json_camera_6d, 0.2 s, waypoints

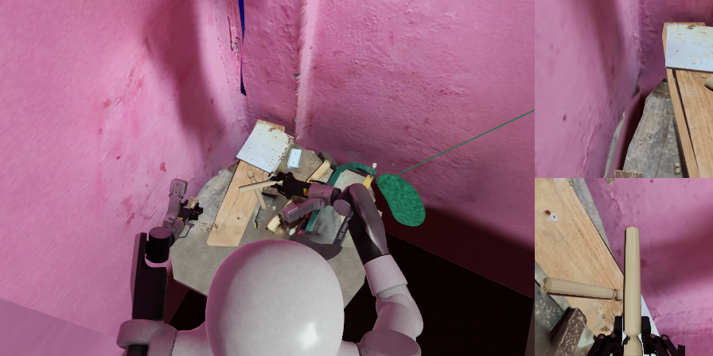R 25 15 1286, -83 -20 51, -11 -85 -51, 19. L -251 90 1301, 17 -37 91, 97 24 -8, 31. Camera 1273, 2 -46 -89
{"right": {"position": [0.025, 0.015, 1.286], "rotation": [-0.541, 0.486, -0.686, -0.111, -0.850, -0.515], "gripper": 0.019}, "left": {"position": [-0.251, 0.090, 1.301], "rotation": [0.189, -0.898, -0.397, 0.968, 0.239, -0.080], "gripper": 0.031}}

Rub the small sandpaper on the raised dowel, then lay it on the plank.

{"right": {"position": [0.025, 0.015, 1.286], "rotation": [-0.543, 0.482, -0.687, -0.107, -0.851, -0.513], "gripper": 0.000}, "left": {"position": [-0.217, 0.077, 1.272], "rotation": [0.318, -0.835, -0.450, 0.911, 0.401, -0.100], "gripper": 0.000}}
